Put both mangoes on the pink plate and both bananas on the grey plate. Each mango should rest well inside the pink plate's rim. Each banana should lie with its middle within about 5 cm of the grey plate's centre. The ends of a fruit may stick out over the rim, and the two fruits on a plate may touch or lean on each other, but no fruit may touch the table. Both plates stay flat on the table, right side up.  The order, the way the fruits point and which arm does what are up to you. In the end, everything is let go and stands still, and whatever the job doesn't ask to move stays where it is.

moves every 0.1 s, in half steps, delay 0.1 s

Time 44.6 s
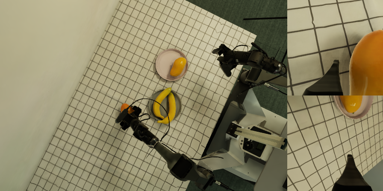C587 R592813317451582529442444560046 L480852244466586539565490576078

L508508502498502499488
L504506500498502499488
L502506497498502499488
L502506497498502499490
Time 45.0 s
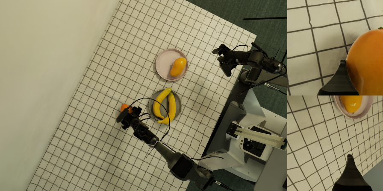C587 R592813317451582529442444560046 L481852245467586540565490575063

L502506497498500499491
L502506497498500499492
L502504497498500499494
L501504498498500499504
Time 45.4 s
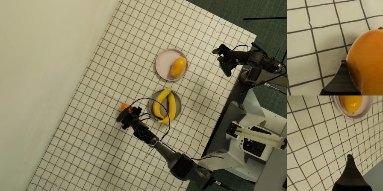C587 R592813317451582529442444560046 L481852245467586540566491575061

L506492501
L510480506498502499500
L524468523498506499500
L536458537501510498500
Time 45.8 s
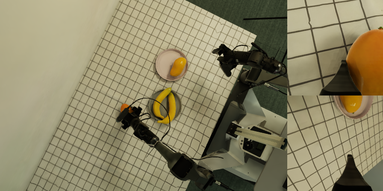C587 R592813317451582529442444560046 L481852245467586539566492575061

L546454557503514499500
L545450566503516502500
L544448572505514503500
L544452572507514504500
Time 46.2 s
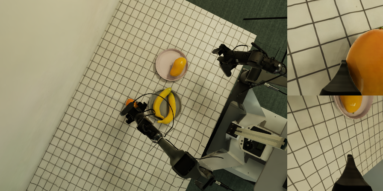C587 R592813317451582529442444560046 L489850253472587540572491569061

L544460572507514504500
L544466572505514503500
L545470573503514502500
L546474571503514502500
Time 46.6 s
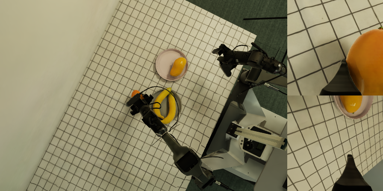C587 R592813317451582529442444560046 L496846264475586544578491562061

L547476569503514502500
L547476569505512503500
L547476569505512503500
L547476569505512503500
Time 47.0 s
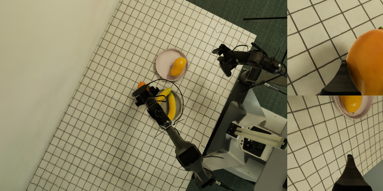C587 R592813317451582529442444560046 L504845275478586547583491556061

L549476570505512503500
L549476570507512504500
L549478570507512504500
L549478570508512502500
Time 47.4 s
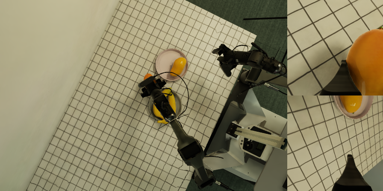C587 R592813317451582529442444560046 L513845286481585550587491549061

L549478570508512502500
L549478570508512502500
L549478570509512505500
L550480569509512505500
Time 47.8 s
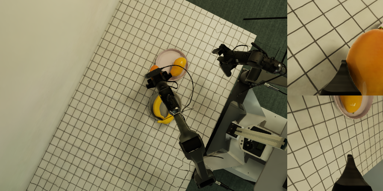C587 R592813317451582529442444560046 L521845297484583553590491542061

L548484565510510503500
L544486560510508503500
L533486547510506503500
L523492536508504502500
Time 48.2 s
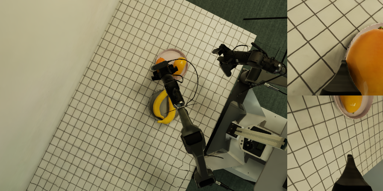C587 R592813317451582529442444560046 L528846307486581557593491535061

L515494530508502502500
L512494528508502502500
L510490527508502502500
L505482524510500503500
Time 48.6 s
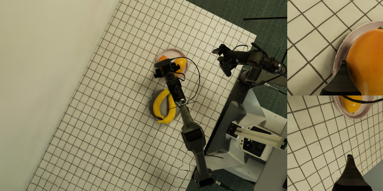C587 R592813317451582529442444560046 L531850310487581557594492533061

L502480520510500503500
L499484518510500503500
L500488516508500502500
L500494516508500502500
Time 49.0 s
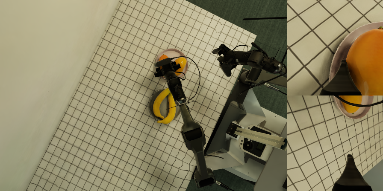C587 R592813317451582529442444560046 L532851312487580559594492533061

L501496514506500501500
L500494512
L502496508
L503496506
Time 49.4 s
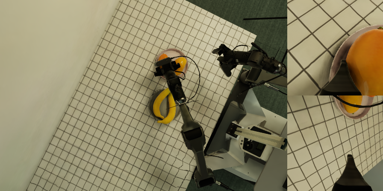C587 R592813317451582529442444560046 L532851313486579560594492533061

L501496505
L501496505
L501496505
L502496504
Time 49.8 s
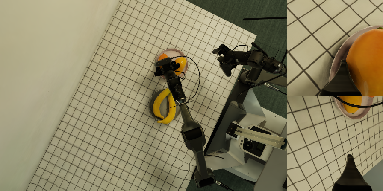C587 R592813317451582529442444560046 L531851313486579560594492533061

L502496504
L502496504
L502496501
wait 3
L500498500500500500514
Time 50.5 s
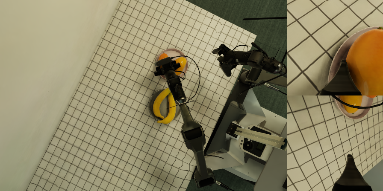C587 R592813317451582529442444560046 L532851314486578561594492533061

L500498500500500500510
L500498500500500500505
hold
hold
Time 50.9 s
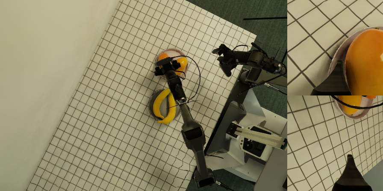C587 R592813317451582529442444560046 L532851314486578561594492532072

hold
L501488491
L503476483
L507458469
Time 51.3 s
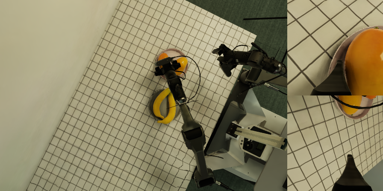C587 R592813317451582529442444560046 L532851313486579560594492532072

L505440464
L506424466
L503418471
L502418473504498500513
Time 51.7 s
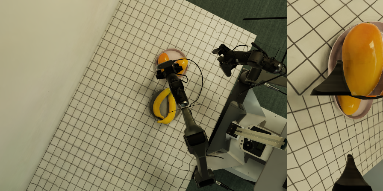C587 R592813317451582529442444560046 L534843308486579560594492532072

L503424471500500500513
L504436470498500499508
L503448471
L500468479
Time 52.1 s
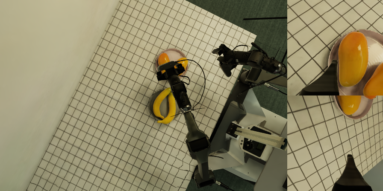C587 R592813317451582529442444560046 L534832305486578562594492532084

L499484486
L499494490
L499496490
L498496492
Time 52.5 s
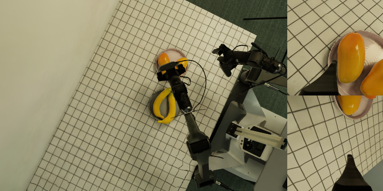C587 R592813317451582529442444560046 L535829304486578562594492532085

L498496492
L498496492
L497494494
L497496498
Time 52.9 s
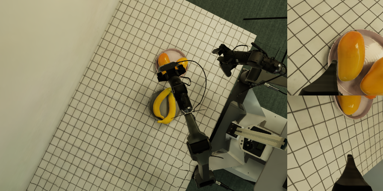C587 R592813317451582529442444560046 L535829303486578561594492532085

L497498498
L496500500
L496500500
hold
hold
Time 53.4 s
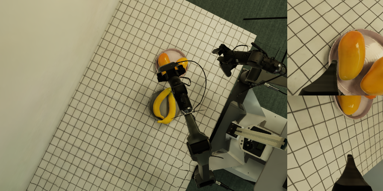C587 R592813317451582529442444560046 L535829303486578561594491532085

hold
hold
hold
hold
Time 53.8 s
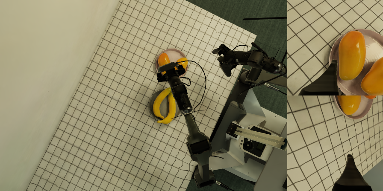C587 R592813317451582529442444560046 L535829303486578561594491532085

hold
hold
hold
hold
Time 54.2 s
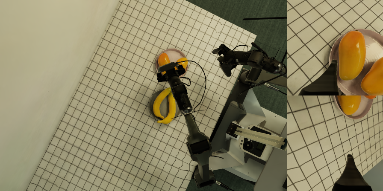C587 R592813317451582529442444560046 L535829303486578561594491532085

hold
hold
hold
hold
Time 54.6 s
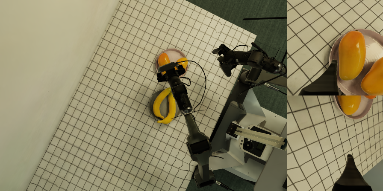C587 R592813317451582529442444560046 L535829303486578561594491532085

done
